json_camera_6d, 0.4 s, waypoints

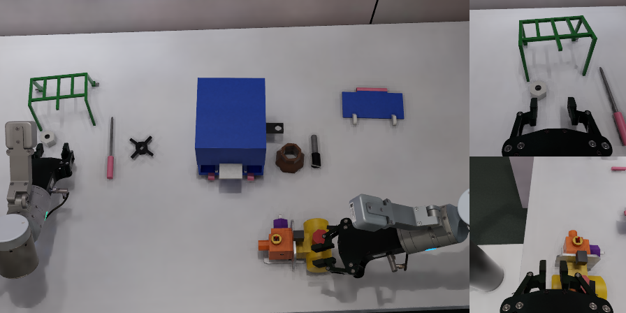R 134 155 966, -84 29 45, -5 -88 47, 17. L -331 -9 1118, -2 -57 82, 100 -2 1, 40. Camera 1039, 0 -45 -89
{"right": {"position": [0.134, 0.155, 0.966], "rotation": [-0.533, -0.377, -0.757, -0.047, -0.881, 0.472], "gripper": 0.017}, "left": {"position": [-0.331, -0.009, 1.118], "rotation": [-0.010, -0.823, -0.568, 1.000, -0.018, 0.009], "gripper": 0.040}}

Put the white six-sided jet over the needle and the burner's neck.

{"right": {"position": [0.134, 0.155, 0.966], "rotation": [-0.532, -0.376, -0.758, -0.047, -0.881, 0.470], "gripper": 0.017}, "left": {"position": [-0.351, -0.018, 1.125], "rotation": [-0.032, -0.832, -0.554, 0.998, -0.058, 0.029], "gripper": 0.041}}
